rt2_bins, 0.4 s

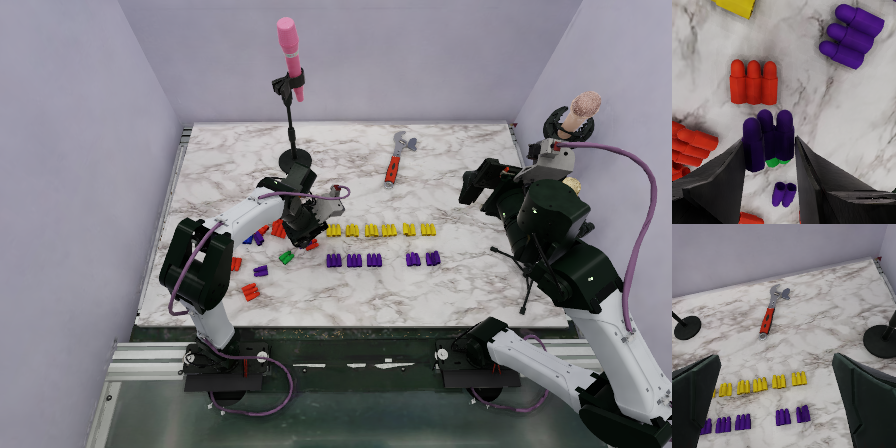R 242 -251 403, 99 -4 -15, -7 -98 -18, 87. L 296 125 69, 13 -33 -94, -91 -41 2, 34. Camera -174 46 947, 51 -1 -86, -1 -100 0

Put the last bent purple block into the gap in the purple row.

0 128 128 128 128 128 128 0 122 94 128 128 134 168 199
